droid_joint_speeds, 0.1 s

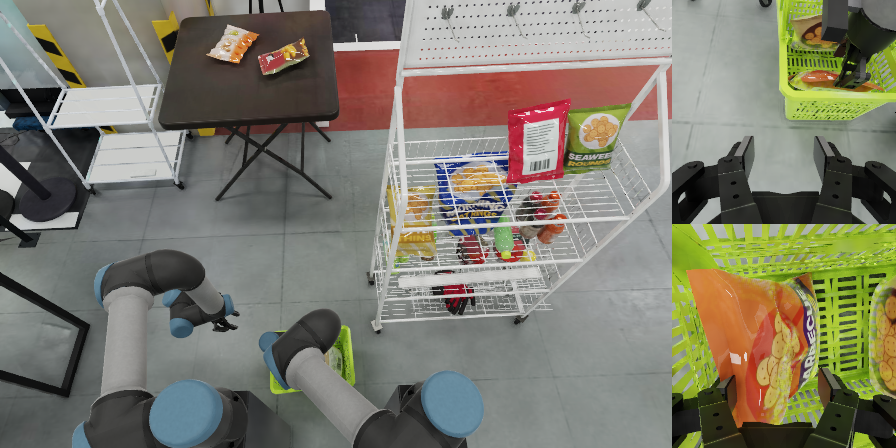R joints -138 34 43 -160 -97 47, 303 166 163, -2 -17 -98, -7 -98 17, 60. L joints -162 16 71 -156 -126 112, 436 383 314, -8 -65 -76, -99 0 11, 48. Camera -107 -43 1907, 53 0 -85, -3 -100 -2

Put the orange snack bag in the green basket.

[0.00, -0.05, 0.06, -0.02, 0.00, 0.01, 0.29, 0.00, 0.00, 0.00, 0.00, 0.00, 0.00, 0.44]
